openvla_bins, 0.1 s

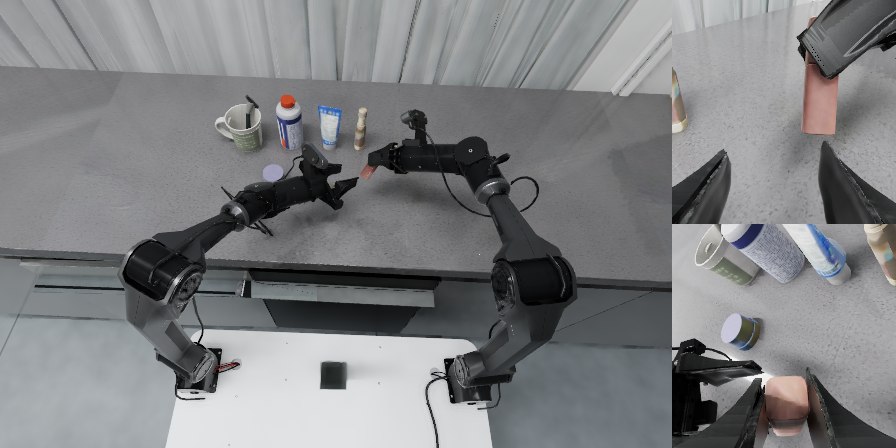R 92 -148 821, -74 -12 66, 67 -5 74, 19. L 20 -111 844, 77 -31 56, 58 70 -42, 46. Camera 795, 2 -48 -88

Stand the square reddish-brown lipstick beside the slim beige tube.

132 118 134 135 142 127 0 117 128 131 125 119 117 121
